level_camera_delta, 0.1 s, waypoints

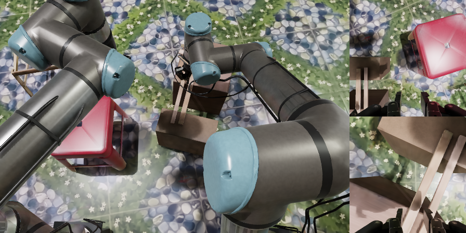R 59 852 483, 0 100 0, -99 0 -17, 37. L -193 634 385, -1 100 0, -97 -1 24, 34. Camera 1156, -1 93 36, 100 1 0

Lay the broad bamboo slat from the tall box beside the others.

R528501553499451500500 L500500500500499499500
